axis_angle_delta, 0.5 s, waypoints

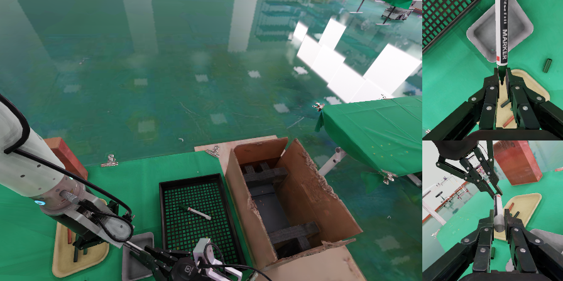R 339 49 207, 57 82 -8, 64 -51 -57, 13. L 398 137 203, -5 -7 -100, -81 59 0, 10. Camera 221 -57 778, 63 -18 -75, -19 -98 7

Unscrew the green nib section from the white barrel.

right position: 0.0 0.0 -0.1; rotation: -0.57 -0.81 0.08 61.6; gripper: 0.0
left position: 0.4 0.5 0.0; rotation: -0.19 -0.78 0.60 0.1; gripper: 0.0
